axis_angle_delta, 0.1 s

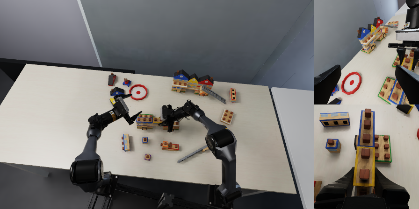R 351 45 82, -5 69 -72, 100 8 0, 31. L 358 191 236, 71 -64 -29, -70 -60 -39, 97. Camera -120 43 1056, 51 3 -86, 10 -99 3

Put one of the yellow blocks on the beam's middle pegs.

right position: -0.8 -0.9 -3.3; rotation: -0.80 0.58 0.16 3.9; gripper: 2.0
left position: 0.0 0.0 0.0; gripper: 9.7
